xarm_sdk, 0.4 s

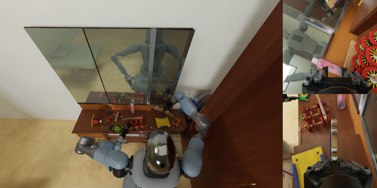R 618 -150 205, -6 49 -87, 98 -13 -14, 14. L 478 233 133, 94 -34 -7, -20 -35 -91, 30. Camera -124 76 1340, 66 2 -75, 3 -100 0
right.set_servo_cartesian([618.0, -150.2, 205.2, -170.6, -28.0, 78.0])
right.set_gripper_position(115)
left.set_servo_cartesian([477.6, 233.3, 132.7, -94.6, -23.5, -108.2])
left.set_gripper_position(246)

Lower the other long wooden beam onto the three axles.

right.set_servo_cartesian([587.4, -79.1, 246.4, -148.4, -39.9, 58.0])
right.set_gripper_position(0)
left.set_servo_cartesian([475.0, 201.0, 153.0, -85.2, -7.6, -124.2])
left.set_gripper_position(249)
